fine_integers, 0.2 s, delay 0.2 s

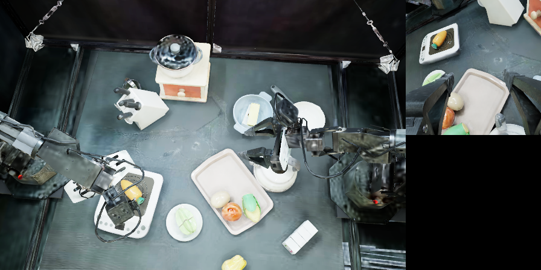R 47 -110 187, 8 90 -44, 92 -24 -32, 63. L -50 231 167, 24 18 -95, 62 -79 1, 62. Camera -255 -20 983, 37 2 -93, 7 -100 1
4702,-10997,18676,-17981,-11259,-8027,6300,-4968,23069,16720,-28508,-9876,-4464,6187

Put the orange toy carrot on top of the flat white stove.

4729,-10997,18680,-17974,-11253,-8036,6300,-4535,23472,16006,-28171,-9856,-4687,6300
